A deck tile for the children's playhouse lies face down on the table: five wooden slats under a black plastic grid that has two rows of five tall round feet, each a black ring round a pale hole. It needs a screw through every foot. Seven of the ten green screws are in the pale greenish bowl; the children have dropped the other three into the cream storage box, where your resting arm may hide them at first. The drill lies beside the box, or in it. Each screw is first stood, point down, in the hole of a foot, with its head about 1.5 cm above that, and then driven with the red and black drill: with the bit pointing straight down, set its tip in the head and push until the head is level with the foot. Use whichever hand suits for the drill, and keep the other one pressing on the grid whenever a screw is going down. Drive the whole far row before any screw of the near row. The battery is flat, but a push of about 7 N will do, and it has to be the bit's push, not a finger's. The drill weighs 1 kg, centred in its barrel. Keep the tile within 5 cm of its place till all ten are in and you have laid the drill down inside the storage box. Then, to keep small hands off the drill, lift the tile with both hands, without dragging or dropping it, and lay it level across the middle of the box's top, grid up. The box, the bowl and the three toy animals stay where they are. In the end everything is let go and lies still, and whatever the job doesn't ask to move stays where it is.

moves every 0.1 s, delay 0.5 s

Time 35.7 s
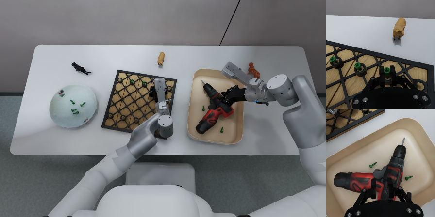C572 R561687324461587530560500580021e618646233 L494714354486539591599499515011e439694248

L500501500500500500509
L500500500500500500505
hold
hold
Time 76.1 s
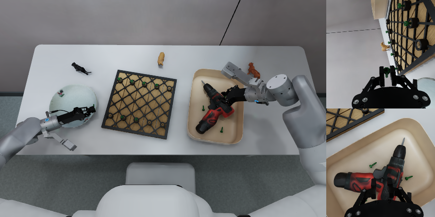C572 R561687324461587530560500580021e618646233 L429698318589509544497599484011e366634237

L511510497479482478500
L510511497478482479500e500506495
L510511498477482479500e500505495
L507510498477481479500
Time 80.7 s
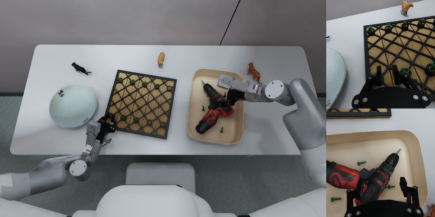C572 R563691328460584536518468593070e619644230 L447710310539529587591501459019e366637233

R508511504518471490500 L503498499500500499495
R507511503517470490500 L503498499500501499495
R506512502515469490500 L503498499500501500495
R506511502513469491500
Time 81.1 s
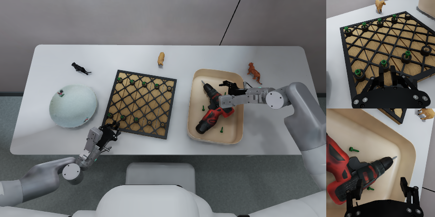C572 R565697331455580540465443574071e620643229 L450710305549531581585501448010e365634229

R506507503511468490500
R506504504509468489500
R504501505506467489500
R504500503502467487500 L500500500500500500507
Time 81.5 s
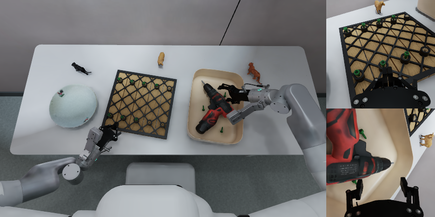C572 R568701331450578537429439533071e618644231 L450710304550531581585500447000e365634229

R512499499498462481500e481430551
R517496497495457477500e469431558
R520498495492459476500e461437557
R522500493490462475500e455443554
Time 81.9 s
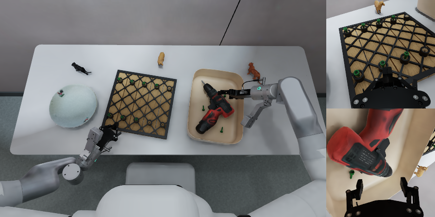C572 R569703332448581526416447496071e616644239 L450709304550531581585500447000e365634229

R522498494492474480500e465459537
R518495498496488487500e480476518
R509497501499498496500
R502500500
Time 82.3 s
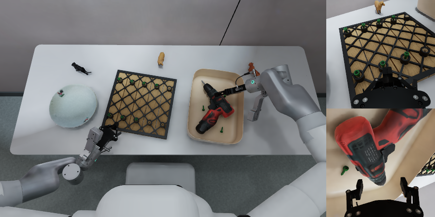C572 R567706332456590503417461460071e609628255 L450709304550531581585500447000e365634228

hold
hold
hold
hold
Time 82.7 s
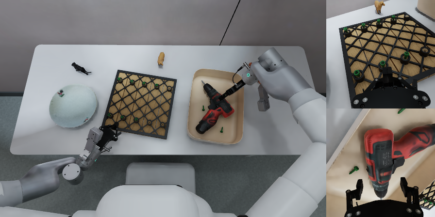C572 R572705331470595491420469449071e602619263 L450709304550531581585500447000e365634228

R497505501
R494511503
R492517501
R493518499
R495516497e496500503
R495511497e496496503
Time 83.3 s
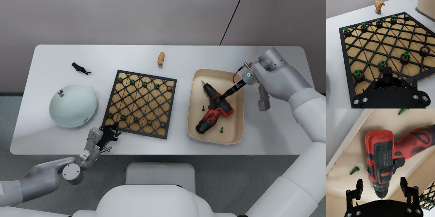C572 R572705331470595491420470448071e602620264 L450710304550531581585500447000e365634228

R499509498
R498509499
R497509498
R497508499
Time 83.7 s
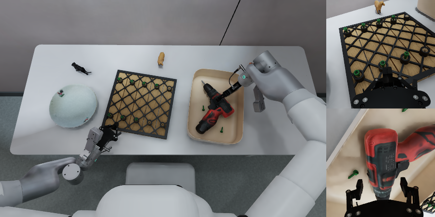C572 R569712332469595491420469449071e600622265 L450710304550531581585500447000e365634228

R497506499e496496503
R497506499e496495503
R501505499
R500504499500501499460
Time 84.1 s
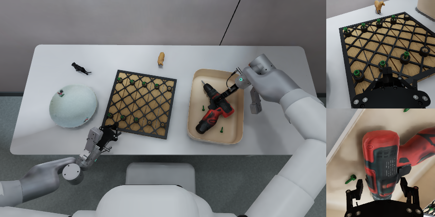C572 R569715331470595491420470448071e599622267 L450710304550531581585500447000e365634228

R499502499500501500460
R499501499500500500460
R500501499500500500460
R500501499500500500460
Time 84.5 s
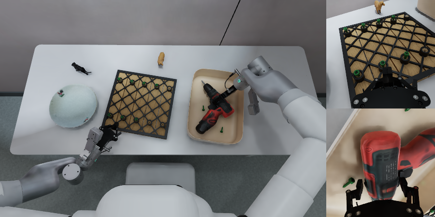C572 R568718331470595491420470448065e599621267 L450710304550531581585500447000e365634229

R500501499500500500460
hold
hold
hold
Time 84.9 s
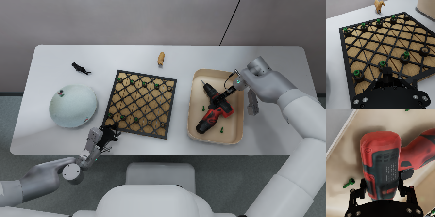C572 R568718331470595491420470449058e599622267 L450710304550531581585500447000e365634229

hold
R500492499
R500484499
R502470502501503503490
R502459506504507506490
R508458507508515510490
R510459508511521513490
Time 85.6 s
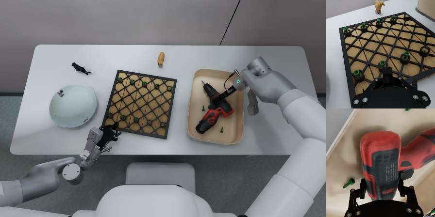C572 R568718330470595491420470449058e600621266 L450710304550531581585500447000e365634229

R517462509510525512490e531496457
R519462511508525511490e523495462
R528466512507525509490
R534470511505526508490
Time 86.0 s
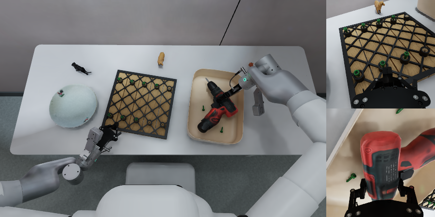C572 R571707330464593498416467457058e605618259 L450710304550531581585500447000e365634229

R540475510503527507490
R545478510503527506490
R553486506500526504490
R558492502498526504490
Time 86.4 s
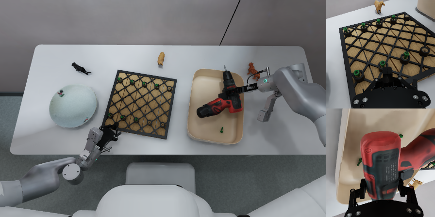C572 R583695333457587526410458491058e616619241 L450710304550531581585500447000e365634229

R559496500498524503490
R559498498497522502490
R556501494496521501490
R556503492496520501490
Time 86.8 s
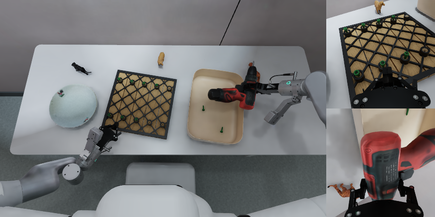C572 R603691333465585539416453526058e620621231 L450710304550531581585500447000e365634229

R552510485494517500490
R549515480493515499490
R536525473491510498490
R526531468489506497490
